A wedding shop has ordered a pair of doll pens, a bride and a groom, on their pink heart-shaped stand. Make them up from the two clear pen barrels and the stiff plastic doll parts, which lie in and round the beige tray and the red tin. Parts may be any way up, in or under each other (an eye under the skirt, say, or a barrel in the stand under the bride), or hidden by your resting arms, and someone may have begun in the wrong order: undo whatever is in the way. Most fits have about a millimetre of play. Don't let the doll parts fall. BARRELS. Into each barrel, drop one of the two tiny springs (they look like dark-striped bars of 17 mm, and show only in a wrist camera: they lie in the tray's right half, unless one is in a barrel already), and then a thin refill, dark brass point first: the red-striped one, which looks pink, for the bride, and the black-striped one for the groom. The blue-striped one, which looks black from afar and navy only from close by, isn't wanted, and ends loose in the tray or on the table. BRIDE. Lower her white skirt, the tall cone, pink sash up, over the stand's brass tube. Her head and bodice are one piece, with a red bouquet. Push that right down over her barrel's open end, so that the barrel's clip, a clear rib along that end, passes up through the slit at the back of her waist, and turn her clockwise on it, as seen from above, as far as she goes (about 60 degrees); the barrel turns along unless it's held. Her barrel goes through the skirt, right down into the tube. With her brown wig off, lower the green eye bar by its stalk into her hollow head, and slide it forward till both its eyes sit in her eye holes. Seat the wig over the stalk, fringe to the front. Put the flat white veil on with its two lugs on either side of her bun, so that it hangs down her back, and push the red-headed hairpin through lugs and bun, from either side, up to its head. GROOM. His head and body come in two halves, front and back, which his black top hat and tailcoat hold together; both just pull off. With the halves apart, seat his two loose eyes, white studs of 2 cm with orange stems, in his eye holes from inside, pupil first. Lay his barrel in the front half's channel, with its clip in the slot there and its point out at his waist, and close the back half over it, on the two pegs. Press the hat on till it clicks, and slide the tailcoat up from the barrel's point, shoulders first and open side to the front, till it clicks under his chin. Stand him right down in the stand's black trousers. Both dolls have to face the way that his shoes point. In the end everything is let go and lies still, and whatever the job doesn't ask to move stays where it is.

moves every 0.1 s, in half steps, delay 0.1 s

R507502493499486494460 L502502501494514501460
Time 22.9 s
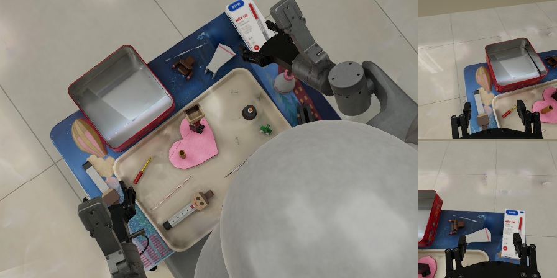C581 R519758347445559558574502567071e605705245 L445756267465557574590498544071e495687150

R512504484499470490460 L503506502489528503460
R518502486500464488471 L499502506489534503472
R520504484499466487489 L500500507489536503491
R521506485499466487500 L499502506490536505500
R520504484499466487500 L500504504490534505500
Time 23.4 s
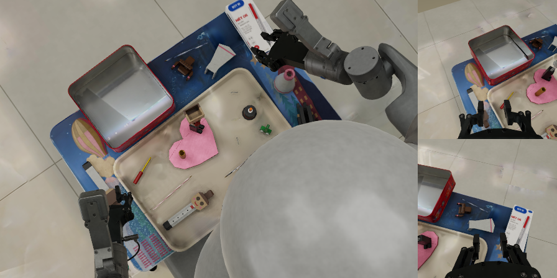C581 R522758343436565541553498585031e616701254 L446757268484564575598502519031e481687149

R520504487499466487500 L498504503488534504500
R518506486499464487500 L500504504487534501500
R520504487500464488500 L498504503489534503500
R517504487500466488500 L498504503488534504500
R518504486499466487500 L500506504488534504500
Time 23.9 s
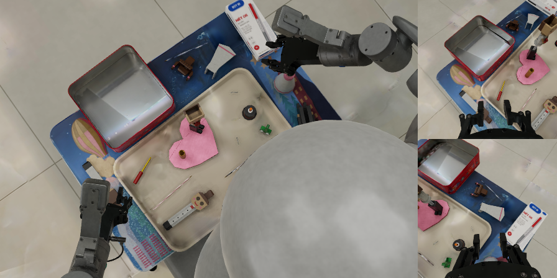C581 R527760338434573519523496597030e626694269 L447759268506572570599504487031e462685151

R518504486499464487500 L501504506489534503500
R517504487499464487500 L500506504488534504500
R517504487500466488500 L498506503488534504500
R515504488499468490500 L500504504489532503500
R515506488499474490500 L498502503491526504500
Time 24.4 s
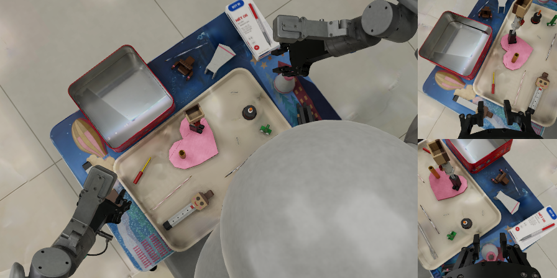C581 R531760333439579497491497600030e631687284 L448761269524579557590503457031e445683158

R511502493500478493500 L498502503493522503500
R506502494500488496500 L499502502497512501500
R506502499500488496500 L498502503496510502500
R507502493499484494500 L502504501494516501500
R509502494500482496500 L499502502494518501500
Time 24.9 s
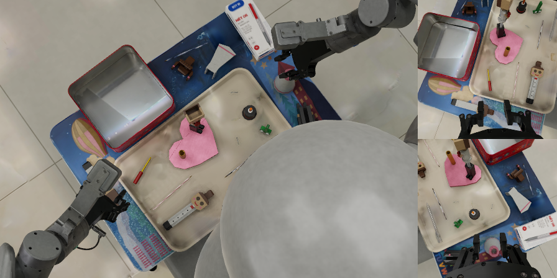C581 R534761331445583487475499597030e631684291 L449761269531582548582502443031e438683163

R510502492500482496500 L497502501494516501500
R507502497500490496500 L499500502497510501500
hold
hold
hold
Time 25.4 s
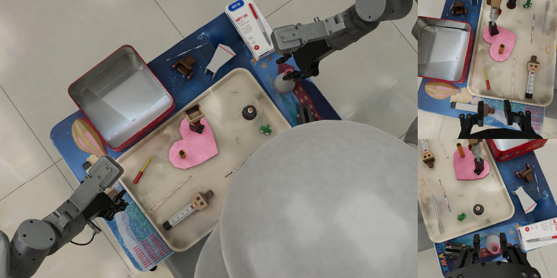C581 R535761330449584482466499594030e630683295 L449761270535583543577501436031e435684167

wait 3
R480514490495498508491 L521500523503506495509
R460526482491496518491 L541498544509512489509
R453528480492498521494 L547496553511514486506
R453528480492498521500 L545498552511514486500
R450530478491498522500 L548496556513514487500
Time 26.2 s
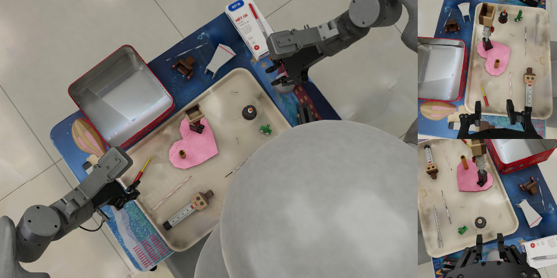C581 R528766327441577477464500593022e626689294 L456762277545578543570499429039e436691173

R453528480492498521500 L545496552512512489500
R453526480492498521500 L546496550511514486500
R449528480491496522500 L550498552511516486500
R452528479489496521500 L545498552510512488500
R452526482491498522500 L547496553511512486500
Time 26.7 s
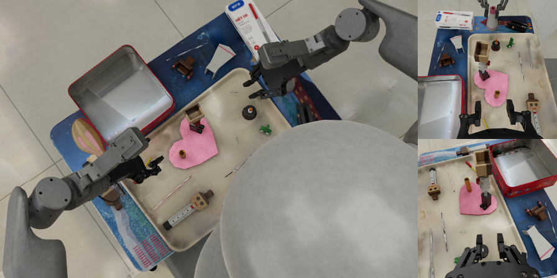C581 R517774321428562469460500592022e618699292 L469761290559567544560499420039e439701185

R451528481491498522500 L549496554511514486500
R453526477490498520500 L546496550510514488500e499518558
R451526481492498521500 L546496550513514487500e496512559
R452526482492498521500 L543498553512512489500
R458522483491498518500 L539498548509510489500
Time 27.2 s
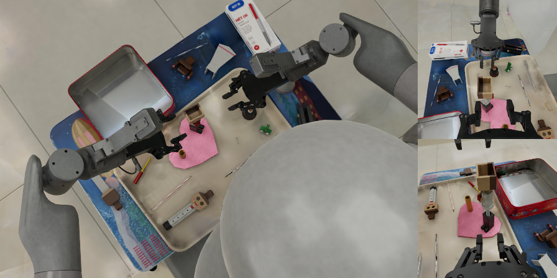C581 R505781316419545463458499591022e605708291 L481761302572555541549500413039e440706198

R469514490494498513500e464512515 L529496532507508493500
R472512492495498511500e468508518 L512498515503504495500
R475514491496498510500 L505498503e484490507
R476512490496500510500 Le479486503
R479506492496500510500 L496502502
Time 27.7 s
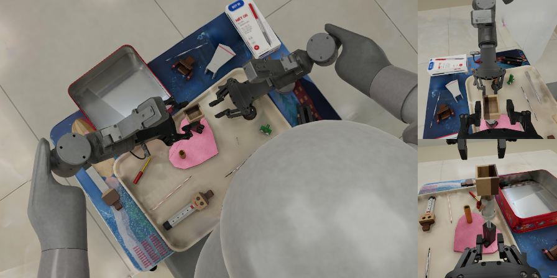C581 R498786313416535459456498590022e595712294 L486760307577550539545501411039e441708205

R483506494496498507500 L500498504
R483504497497500505500 L500498504
R485502498499500506500e484500514
R487504494499500506500e485498517 Le486490500
R489506495498498503500 Le485488502
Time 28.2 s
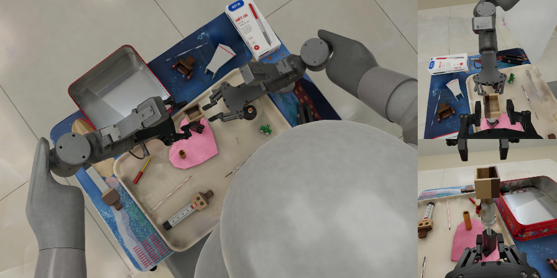C581 R495787311414529458455498589022e589714295 L486760308577550540545501411039e439707206

R490504496
R489500498
R496498500
R497498498
R497498498
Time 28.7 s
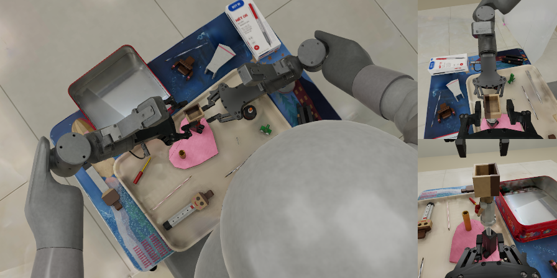C581 R494789311414528457455499589022e587714297 L486760308577550540545501411039e438706206

R497498498
hold
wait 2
R493502496 L507520507500498500500
R485502493502502497500 L514538511
R487502494 L515532507
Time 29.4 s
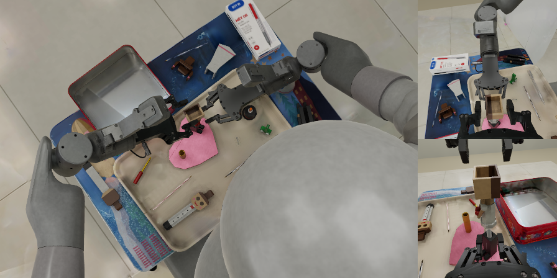C581 R492788311414528457455499589022e587714297 L486762309577550541546502411039e438706207

R492502490502498497500 L511526505498498499500
R491508492501500494500 L511528505
R492504495 L511522502
R491504492502500497500 L507514500
R486506492 L503510499
